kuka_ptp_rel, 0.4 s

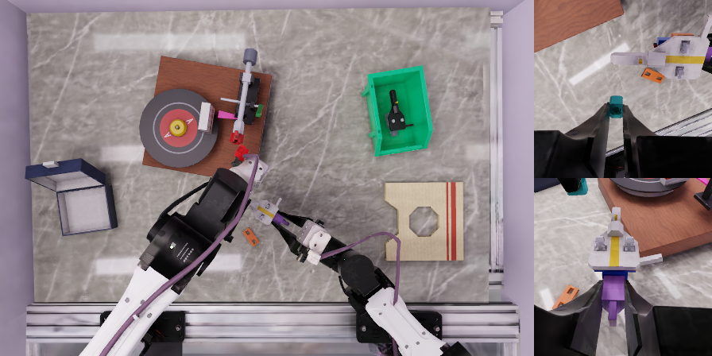R joints 38 96 20 68 -21 -1, 270 -16 98, 51 85 -12, 86 -51 -2, 20. L joints -35 103 93 -64 2 -5, 289 88 152, 21 -19 -96, -52 -85 5, 13. Camera 359 1 856, 0 1 -100, 0 -100 -1

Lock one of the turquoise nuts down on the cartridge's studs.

R: GRIP(0.0)
L: PTP_REL {A1 -2.89, A2 12.65, A3 22.20, A4 -9.36, A5 1.59, A6 -2.57}
L: GRIP(0.0)
